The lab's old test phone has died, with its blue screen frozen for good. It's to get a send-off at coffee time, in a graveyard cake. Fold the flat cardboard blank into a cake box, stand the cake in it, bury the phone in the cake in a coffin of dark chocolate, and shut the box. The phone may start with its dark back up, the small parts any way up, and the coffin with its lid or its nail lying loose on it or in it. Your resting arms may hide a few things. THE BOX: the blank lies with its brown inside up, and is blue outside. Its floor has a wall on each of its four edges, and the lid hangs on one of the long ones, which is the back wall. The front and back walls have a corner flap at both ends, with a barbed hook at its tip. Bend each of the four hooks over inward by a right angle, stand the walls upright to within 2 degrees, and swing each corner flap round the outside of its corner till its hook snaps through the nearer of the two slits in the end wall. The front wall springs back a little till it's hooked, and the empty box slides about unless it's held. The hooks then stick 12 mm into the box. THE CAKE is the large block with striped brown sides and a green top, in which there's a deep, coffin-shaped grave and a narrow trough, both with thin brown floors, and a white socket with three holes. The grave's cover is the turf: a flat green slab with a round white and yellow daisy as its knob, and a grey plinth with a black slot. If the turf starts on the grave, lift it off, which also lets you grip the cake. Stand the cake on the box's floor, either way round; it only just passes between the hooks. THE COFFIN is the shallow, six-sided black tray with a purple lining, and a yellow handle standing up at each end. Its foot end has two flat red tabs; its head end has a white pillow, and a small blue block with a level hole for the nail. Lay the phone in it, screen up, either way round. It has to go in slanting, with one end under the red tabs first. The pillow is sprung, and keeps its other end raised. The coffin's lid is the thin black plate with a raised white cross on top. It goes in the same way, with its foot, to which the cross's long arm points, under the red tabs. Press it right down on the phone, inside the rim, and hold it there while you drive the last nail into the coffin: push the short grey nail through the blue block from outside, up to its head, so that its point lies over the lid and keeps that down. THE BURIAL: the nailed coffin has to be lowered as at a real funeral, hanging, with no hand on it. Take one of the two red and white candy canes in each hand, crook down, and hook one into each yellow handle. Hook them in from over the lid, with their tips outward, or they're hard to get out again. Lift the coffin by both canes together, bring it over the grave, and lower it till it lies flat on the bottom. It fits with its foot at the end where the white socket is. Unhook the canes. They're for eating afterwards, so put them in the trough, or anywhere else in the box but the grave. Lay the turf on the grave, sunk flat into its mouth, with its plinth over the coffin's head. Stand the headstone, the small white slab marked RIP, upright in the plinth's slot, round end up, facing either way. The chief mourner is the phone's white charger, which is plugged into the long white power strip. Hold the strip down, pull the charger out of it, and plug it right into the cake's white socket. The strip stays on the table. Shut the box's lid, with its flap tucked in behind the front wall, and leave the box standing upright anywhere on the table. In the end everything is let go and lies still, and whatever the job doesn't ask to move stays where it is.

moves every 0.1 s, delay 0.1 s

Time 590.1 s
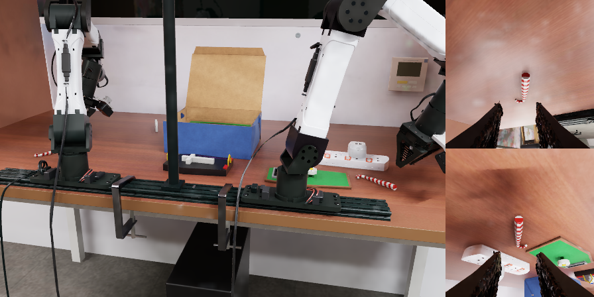C518 R603576452478591534415499447032 L388577530471592474567500425032

R494521509500502501500 L492523487
R492522511 L492527482
R491521512500502502500 L493525482497502499500
R492518511 L494522484497502499500
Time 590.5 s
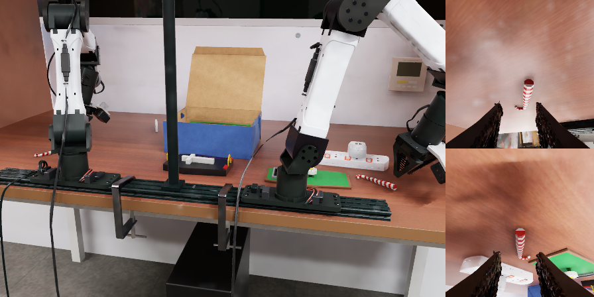C518 R602583453481592534414501449032 L385584528471592475568502427032

R493513509 L497517486497502499500
R494511508 L498515488497502499500
R495510508 L498515489497503499500
R495509508 L498515489497503499500
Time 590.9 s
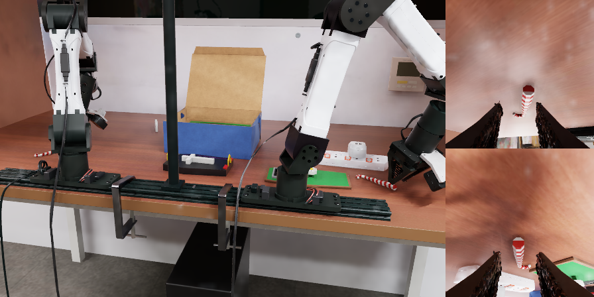C518 R601587454481592534413500451032 L384587526470592475569502427032

R496506507 L499512489497502499500
R496506507 L499512490497502499500
R496507508 L499513490497502499500
R496509508 L499514489497502499500
